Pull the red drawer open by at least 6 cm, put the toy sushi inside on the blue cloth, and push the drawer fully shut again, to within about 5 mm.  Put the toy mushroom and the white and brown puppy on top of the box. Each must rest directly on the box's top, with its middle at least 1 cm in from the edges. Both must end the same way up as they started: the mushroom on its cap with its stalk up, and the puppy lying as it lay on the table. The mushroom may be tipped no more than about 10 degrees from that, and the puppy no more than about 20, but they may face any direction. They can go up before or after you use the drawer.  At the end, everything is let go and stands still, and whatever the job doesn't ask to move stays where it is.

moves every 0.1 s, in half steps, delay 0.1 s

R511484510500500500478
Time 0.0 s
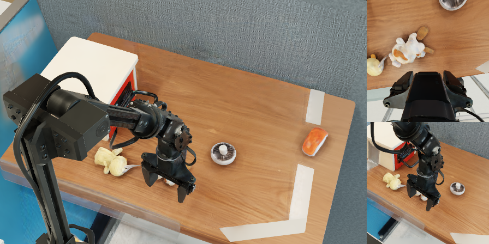C550 R495696376497600498414498551056

R523466524502500498478
R553464550502500498487
R580470572503500496500
R593486582503502496500
R594504578500500498500
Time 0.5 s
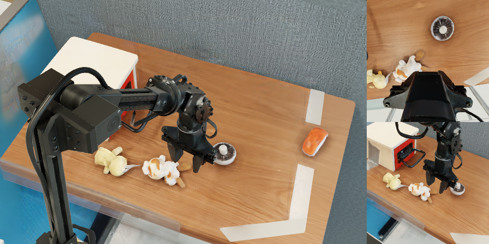C550 R508689389499600502414498551035

R574520559
R555530540498502500500
R526520518
R509506505
hold
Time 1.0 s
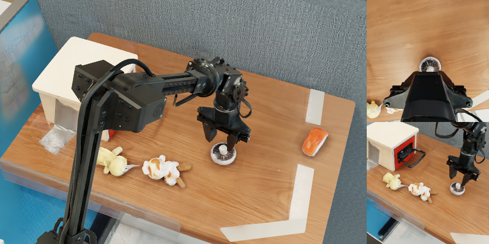C550 R519693399500600502414499551035

R502498498
hold
R502498498
R502498498
hold
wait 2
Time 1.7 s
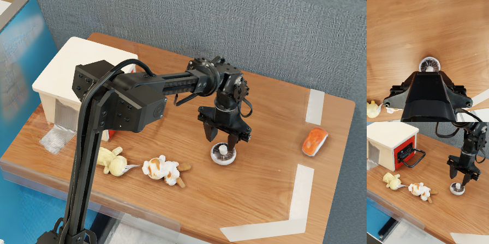C550 R519693399500600501414499551035

R502518498
R504534499
R502540500
R502534502
R500520500502500498474
R500510500502500498474
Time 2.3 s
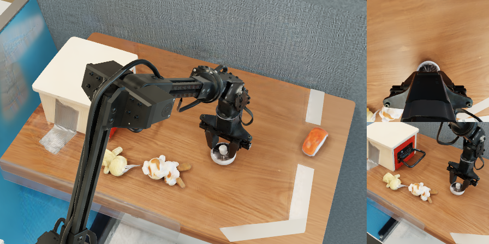C550 R520699399500600501414499551024

R500504500502498500485
R500502502502498500495
R500502502502500498495
R498502502502502500495
R498502502502500500504
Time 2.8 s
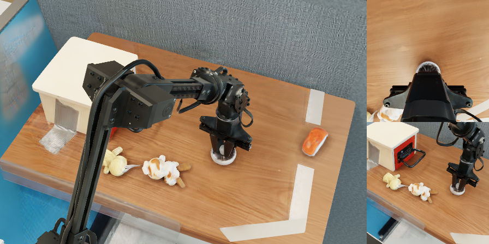C550 R520699399500600501414499550014

hold
hold
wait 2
R496480501500502500500
R492458503500504500500
R458434512500514500500
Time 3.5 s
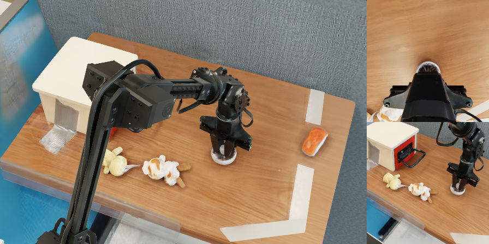C550 R520699399499600501414499551014

R426418524500524500500
R402414536500526498500
R384420544500526498500
R379428541500528500500
R379432541500528500500
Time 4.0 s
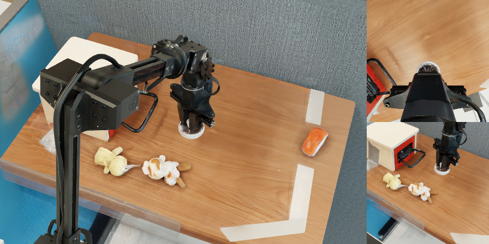C550 R500682405499600501435499576014

R377438541500528498500
R375442540500528498500
R371444542502526498500
R369450540502524498500
R378470535502518498500
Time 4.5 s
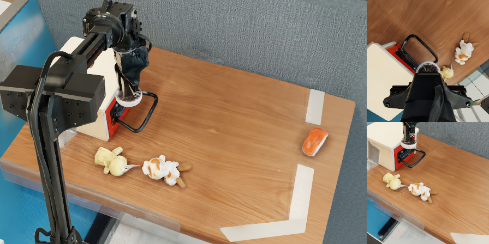C550 R471671414499600500463500593014

R388488532500512500500
R429510516
R465524505
R488524500
R494518501
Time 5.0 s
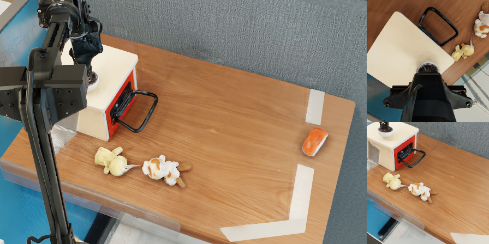C550 R458672419499600502468498595014

R494512497
R494502499
R494500499
R494500499
R494500499
R494500499
R494500499
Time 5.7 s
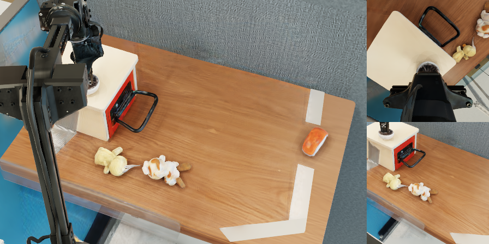C550 R458673419499600502469498595014

R496500499
hold
hold
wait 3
R498498500500502500516
R500498500500500500516
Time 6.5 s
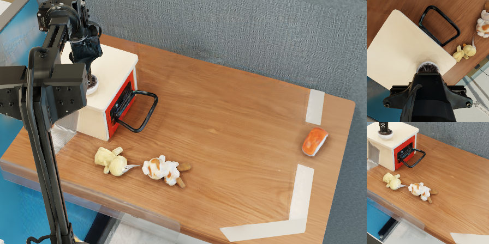C550 R457673419499600501469498595018

R502500500500500500511
R504498499
hold
hold
R502472500
R502448500
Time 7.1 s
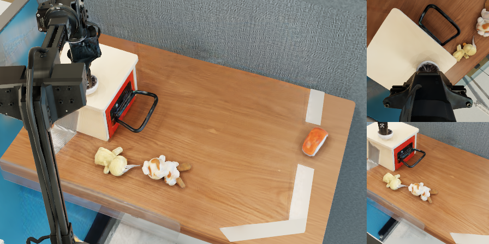C550 R457673418499600500469500595029

R523450483500506500527
R543460470504512501527
R573498446504524499516
R599538428500536498500
R606562423500542500500
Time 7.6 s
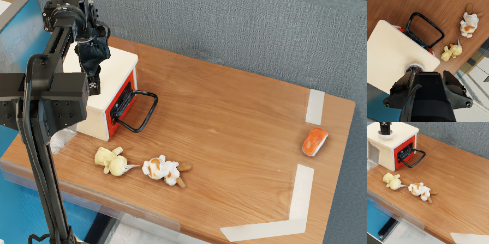C550 R467672409500600498480502598055

R602568424502544500500
R597576427502542500500
R591582430502538500500
R570570448500530500500
R550558461500522502500
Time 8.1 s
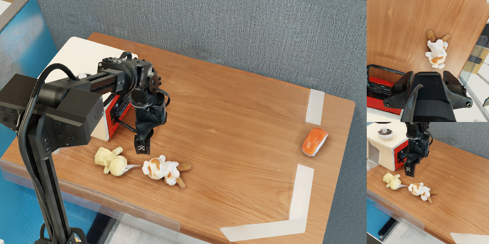C550 R488689392502600501510499600055

R525534481500510502500
R512514490500508502500
R504502501
hold
R504500501
R504502499
hold
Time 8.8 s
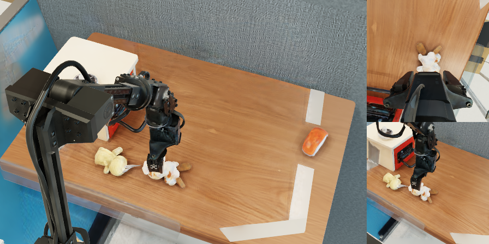C550 R491693390502600501513499599055

hold
hold
hold
R502512500500504500500
R504526499500508500500
R501538496
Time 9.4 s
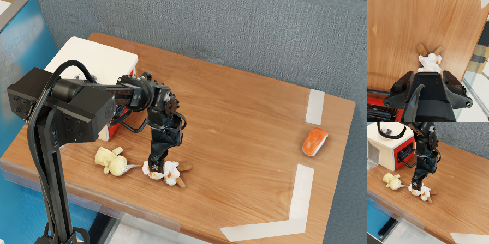C550 R492695390502600502515498599055

R501540496
R498534498
R498526498
R498512500500502500473
R498504498500502500473
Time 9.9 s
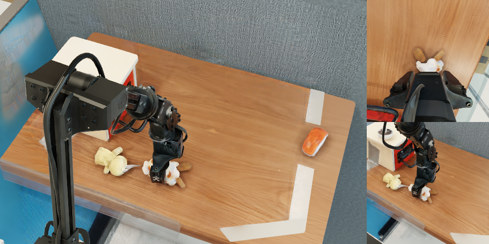C550 R492702390501600501516499599045

R500500500500500500484
R498500498498500502490
R498500500500500500490
R500500500500502500490
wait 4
R500478502500498500490
R498456502500494500490
R485422520500484500490
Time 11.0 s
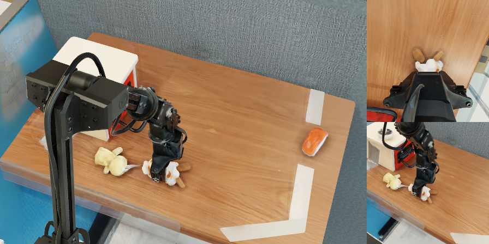C550 R491701388500600498517502599039

R474398539502472498490
R458394567507460497490
R439404584507452497490
R428418593504446499490
R421430596502444498490
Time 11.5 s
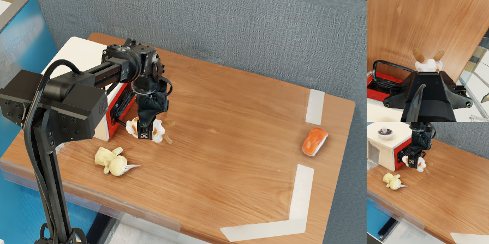C550 R482678403498600500491499600039

R419444597503446496490
R417458599501446496490
R415472601498448498490
R413482600498450498490
R420510589498458498490
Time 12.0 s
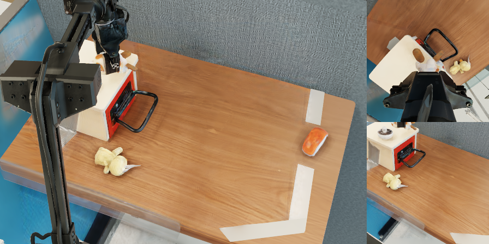C550 R464667428498600502453497588039

R428534576500466498490
R455544542499480496490
R478542513499490496490
R492528503500494498490
R496520501
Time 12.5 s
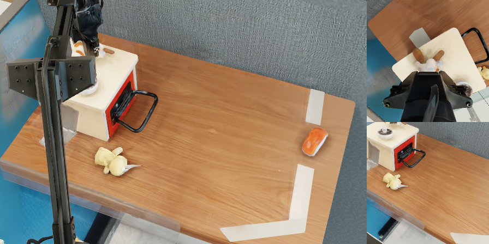C550 R456674438498600501442498581039

R494512501
R496506499
R496500501
R496500501
R494500501
R496500501
hold
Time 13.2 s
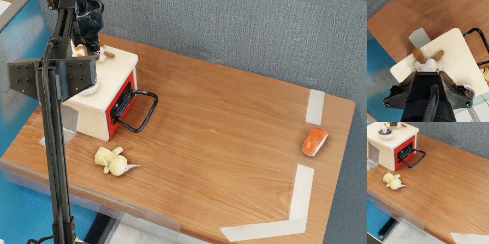C550 R456676438498600501442498581039

hold
hold
hold
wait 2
R500500500500500500517
R500500500500500500517
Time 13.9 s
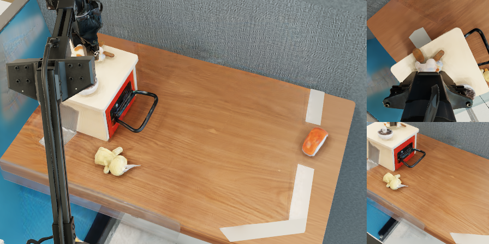C550 R455676438499600501440498580043

R502500500500500500512
hold
hold
hold
R500476500
R502454500
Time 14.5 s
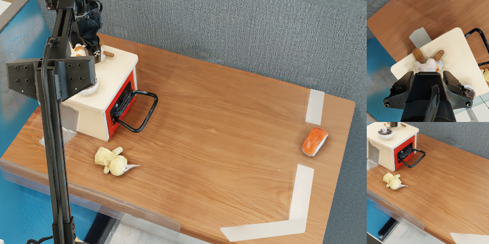C550 R455676439499600502440498580055

R507432493500498500500
R516420488502494500500
R552452465503484505475
R585476444509474509475
R609510429510472514485
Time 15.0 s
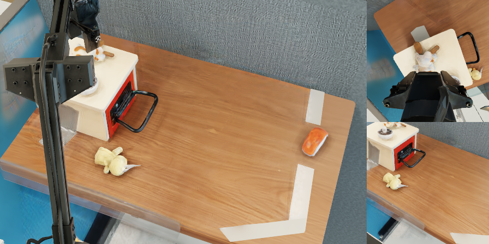C550 R460667433498600501426498567032

R618534426510470516500
R605556430510468516500
R592570437510468516500
R570582452506476513500
R552588465504484511500
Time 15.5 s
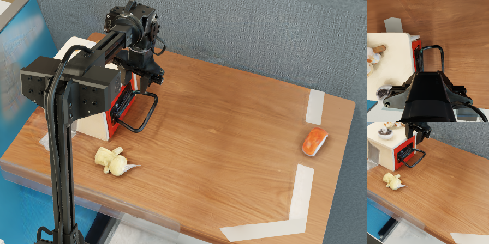C550 R483682419485599507409483537031

R525574481503492508500
R508564489499500506500
R503546496
R500534498
R498518498498504502469
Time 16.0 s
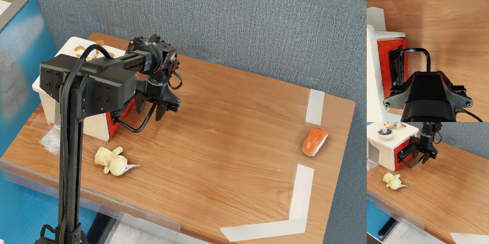C550 R485695417482598509407480531031

R498508498497504504469
R500502498500504502482
R500500498500500502493
R502500498500500502493
R502500498500502502493
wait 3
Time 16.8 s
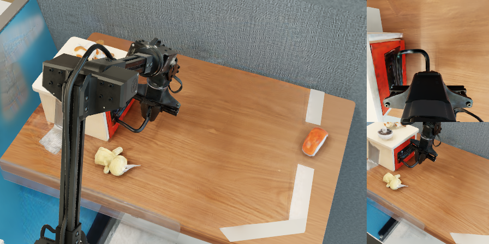C550 R485696417481598508408480533007

hold
R515500494
R528502486
R552500477
R571498470
R580498465
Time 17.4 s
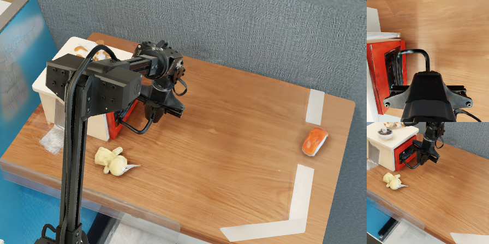C550 R490696415480597509408478533007

R582500465
R578500467
R576500467
R561500470
R548500477
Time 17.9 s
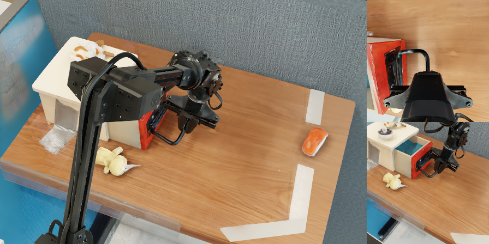C550 R505696409479597510408477533007

R529502484
R520500489
R516500490
R514500490
R516500490
R514502490
R513500492
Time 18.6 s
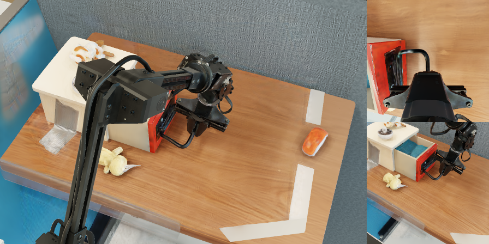C550 R507696408480597510408477533007

R507500495
R505500497
hold
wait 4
R496500501500500500522
R494498501500500500522
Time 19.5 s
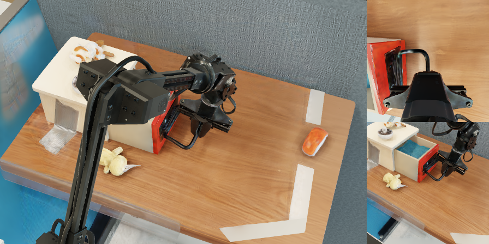C550 R509696407481598509408479533011

R495498503500500500516
R491498509
R486496510
R486496510
R486496510
R488498510
R493498507
R493498505
R493498503
R497498504
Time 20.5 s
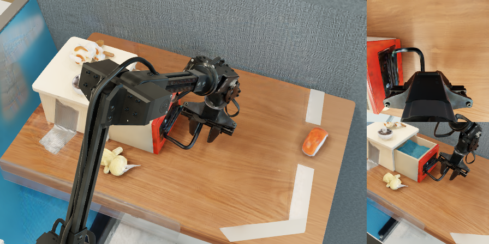C550 R510696406481598508408479534027

R497500504
hold
hold
R506476499
R508452497
R537444495500504498524
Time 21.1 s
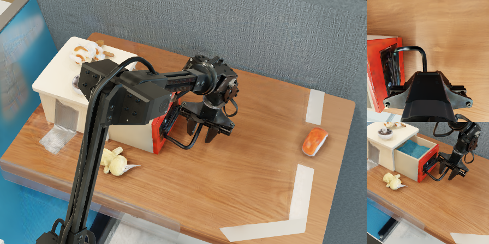C550 R508695405478597505409477534027

R571440500503508492525
R609464498500514486515
R643486490497522481500
R653508488495526481500
R650524485492528483500
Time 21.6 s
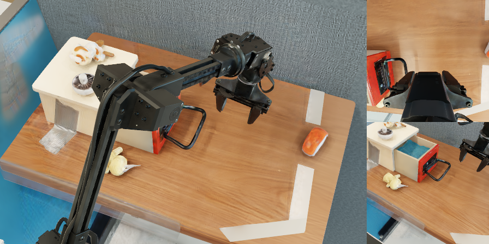C550 R532684408492599509410489542051

R646534485494526483500
R639538486494522485500
R610544484493516491500
R583548482497512493500
R545534484496508497500
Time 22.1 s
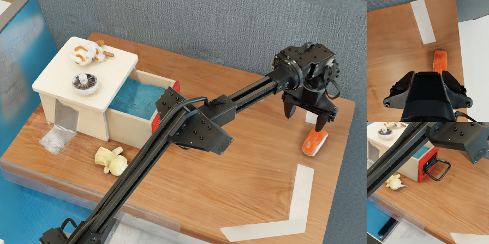C550 R560691408504600506416500554051

R520516487
R510504489
R510500489
R508504489
R508504489
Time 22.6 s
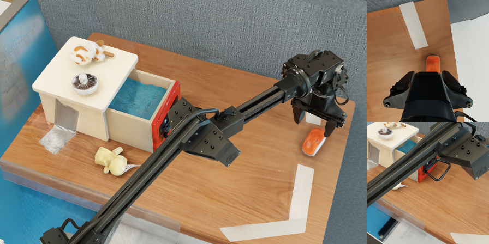C550 R562693408505600506417501555051

R505502491
R505502493
R503500494
hold
hold
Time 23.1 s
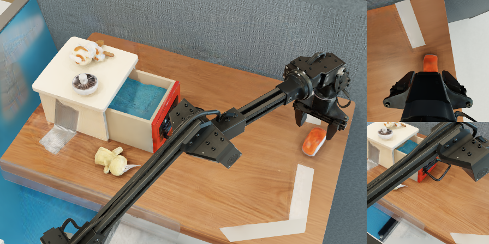C550 R563693407505600505417501556051

hold
hold
hold
hold
hold
hold
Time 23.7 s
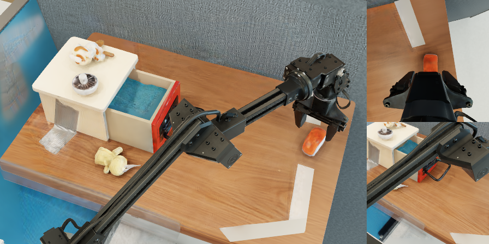C550 R562694406504600504417501556051

R504518499
R507538497
R506538499
R502544498
R500528500500500502466
R500512500500500500466
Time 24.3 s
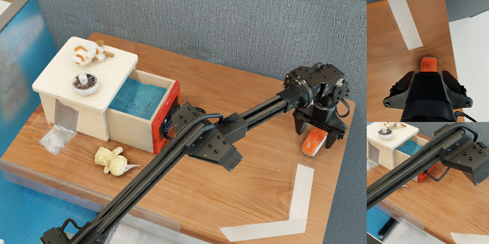C550 R563700406504600504418501557040

R502502502502498498478
R500502502502498500490
R500504502500500500490
R500502502500500500490
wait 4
R492480503
R481462503502498502490
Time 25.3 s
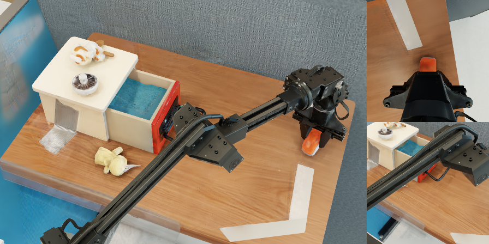C550 R563700406504600505418501557028

R440442509506494501490
R402434518508492503490
R377420527510490501490
R364422543514486500490
R357434540514484504490
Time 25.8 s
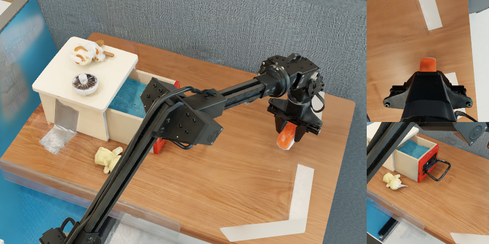C550 R543690406501600507415497553028

R359438536514484504490
R362442532514486502490
R358448532514486504490
R354454531514484504490
R354458531514484504490
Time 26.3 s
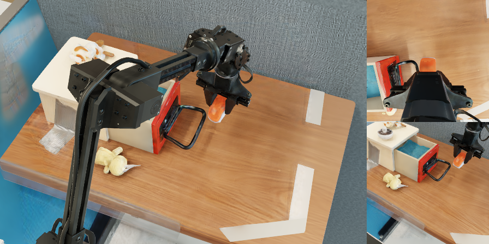C550 R512680412496599515411490544028

R354470529514486504490
R357480528512486504490
R388500520508488503490
R419518514506492503490
R455534506
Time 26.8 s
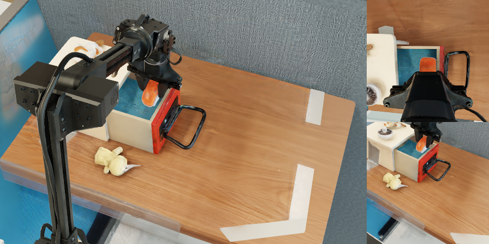C550 R486679418494597522408486536028

R475542504
R488544502
R490544499
R488534498
R488522500
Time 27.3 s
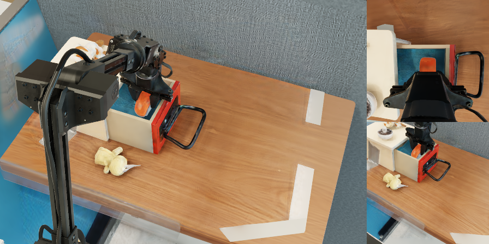C550 R484687418494597524408485537028

R490510503
R490504501
R488502500
R490500501
R490502501
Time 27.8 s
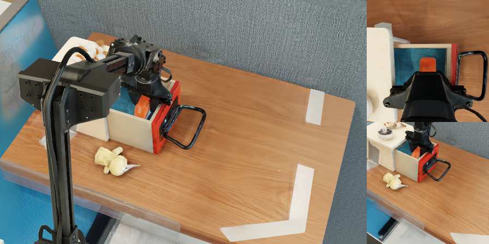C550 R484689418494597524408485537028

R493498503
R494500501
hold
hold
hold
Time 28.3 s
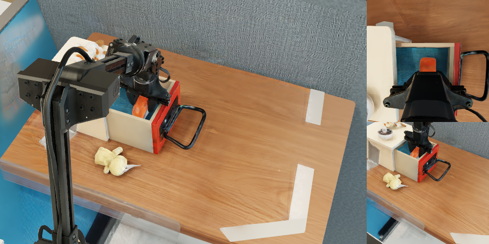C550 R483689419493597524408485536028

hold
R500498500500500500514
R500500500500500500508
R500500500500500500505
hold
hold
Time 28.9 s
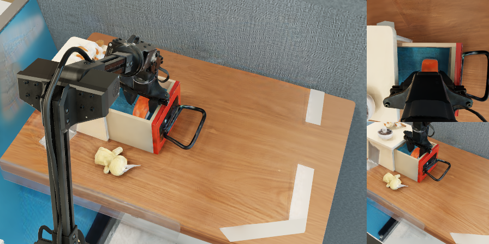C550 R482689419493597524408484536036

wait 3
R502478500
R502456500
R522444491498500500473
R540436488498500498473
R577456473492502497483
R614482456486504496500
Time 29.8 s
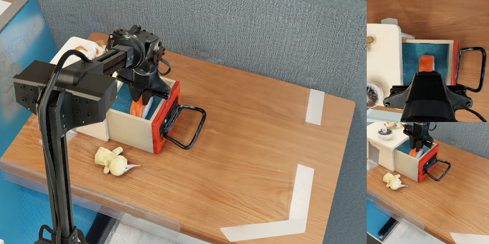C550 R486681416490598519407484533009

R629510446482506497500
R629526446482506497500
R610556451480506497500
R593574455482506497500
R555572472488504500500
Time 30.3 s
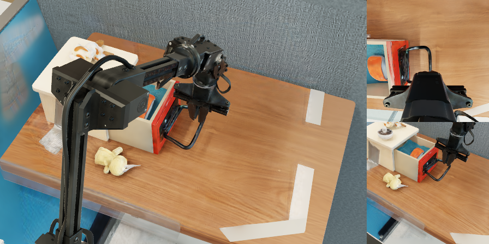C550 R511689405492600506407490536007

R528562488494504499500
R513534496
R509512495
R508500497
R508498499
